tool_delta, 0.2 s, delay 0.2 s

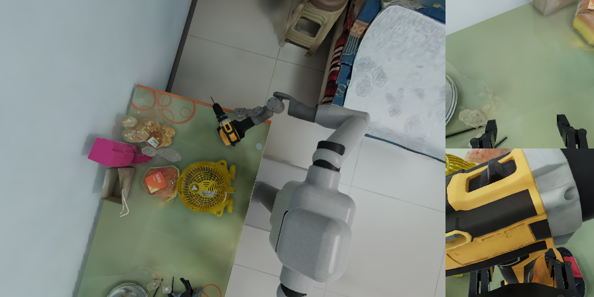R 23 1297 139, -79 42 -44, -34 30 89, 63. L -198 1202 -514, -66 57 49, 62 4 79, 72. Camera 1396, 0 100 6, 100 0 0

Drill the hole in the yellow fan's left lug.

R501500500499493499446
